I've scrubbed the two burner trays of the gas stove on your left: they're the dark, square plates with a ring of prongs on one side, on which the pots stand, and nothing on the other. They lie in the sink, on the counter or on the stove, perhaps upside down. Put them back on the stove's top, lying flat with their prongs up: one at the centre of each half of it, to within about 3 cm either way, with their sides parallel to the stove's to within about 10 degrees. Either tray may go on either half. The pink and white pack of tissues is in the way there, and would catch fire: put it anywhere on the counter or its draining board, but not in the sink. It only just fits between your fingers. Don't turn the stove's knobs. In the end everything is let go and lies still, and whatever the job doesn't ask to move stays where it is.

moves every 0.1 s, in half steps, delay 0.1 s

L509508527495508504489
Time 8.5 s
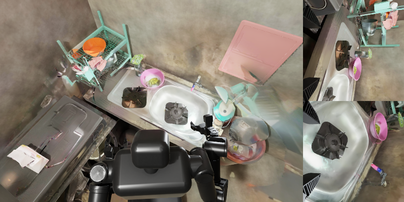C562 R574796370475560576595502530094e578780250 L439792341512525596599497488095e429746205

L520516555489514507489
L524508571490518508491e411574560
L524504571491518506495e401574573
L525508570492520509500
L524508571492518509500
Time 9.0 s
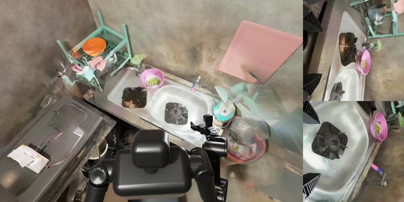C562 R574796370475560576595502530094e578780250 L444798354522537590597501476084e416759216

L526508572490518508500
L526508572490518508500
L524510571490518508500
L524512571491518506500
L523512573490518508500
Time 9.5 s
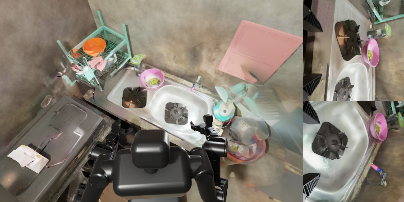C562 R574796370475560576595502530094e578780250 L450802371533549581592504460084e406776242

L522514570490518508500
L524510571490518508500
L523516569488518509500
L524512571489518507500
L522514570489518507500
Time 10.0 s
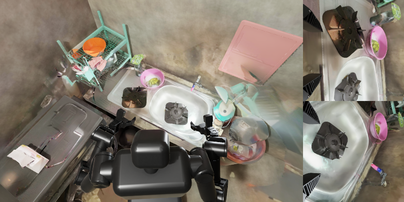C562 R574796370475560576595502530094e578780250 L456807388542560568583504445084e401780272

L522516570488518509500
L521516569489518510500
L521516569489518510500
L521518569488516509500
L520514566490516508500
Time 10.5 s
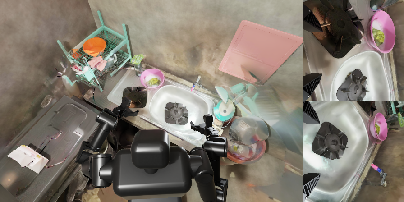C562 R574796370475560576595502530094e578780250 L462812404548570553573502431084e400775298

L515506544494510506500
L508506536494508506500
L511510532493508503500
L509506534495508504500
L510506525495506504500
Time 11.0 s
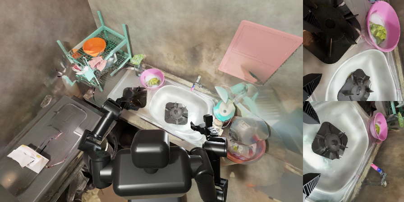C562 R574796370475560576595502530094e578780250 L465815414549576543566501425084e403768314

L508504521498506503500
L507504519
L504504517499504502500
L506502513496504502500
L505502515
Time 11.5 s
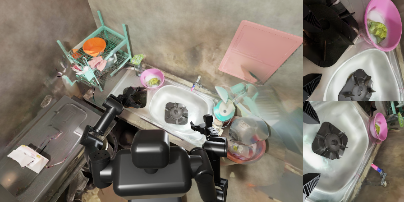C562 R574796370475560576595502530094e578780250 L467816419549578539563500422084e406765320

L508502514497504501500
L505504508
L500500504
hold
hold
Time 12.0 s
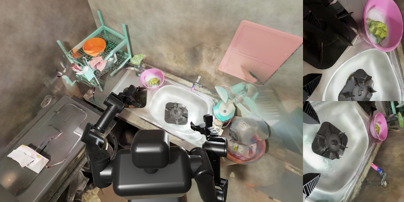C562 R574796370475560576595502530094e578780250 L468817421549579537561499421084e408763323

L507528504
L511558509
L511578505498498499500
L506556501
L502524497500500500460
L500504500502500501460
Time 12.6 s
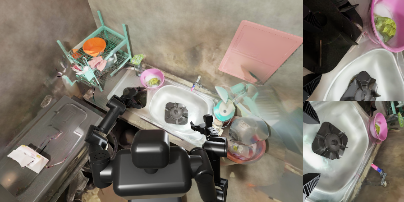C562 R574796370475560576595502530094e578780250 L470828423550578537561499421081e412765323

L498502499500500500460
L500502500500500500460
L500502500500500500460
L498502499500500500460
L498502499500500500460
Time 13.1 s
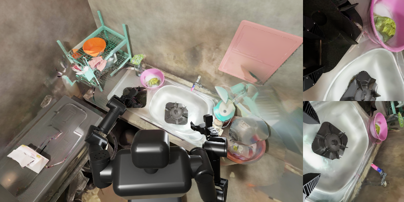C562 R574796370475560576595502530094e578780250 L470828423550578538561499421056e410765322

L481468481
L462436462
L453408466
L460398473
L460400477
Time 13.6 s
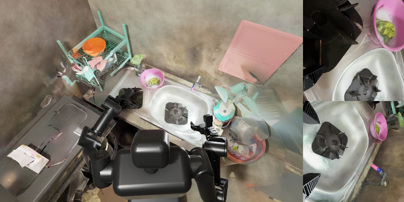C562 R574796370475560576595502530094e578780250 L461818415549579536562498421056e402764318

L457400483
L455396489
L454392490
L454394490
L455396489
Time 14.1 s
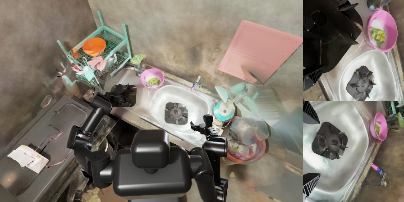C562 R574796370475560576595502530094e578780250 L449796409550579536561497421056e391756315

L473430498
L492466505
L503490502
L504492500
L503492502
L503490502
L503492502
L502492504
